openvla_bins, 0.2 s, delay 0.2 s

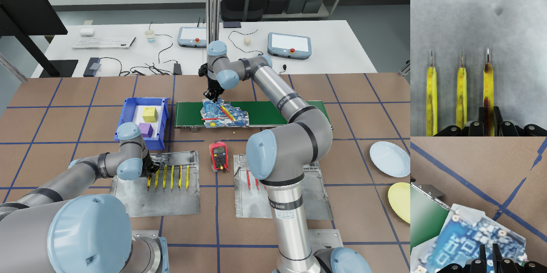R 51 -193 1066, 1 50 87, 81 -51 28, 12. L -261 178 945, 2 64 77, -100 3 1, 14. Camera 930, -1 -50 -87

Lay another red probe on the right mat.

133 135 125 128 128 128 35 127 110 95 140 128 128 65
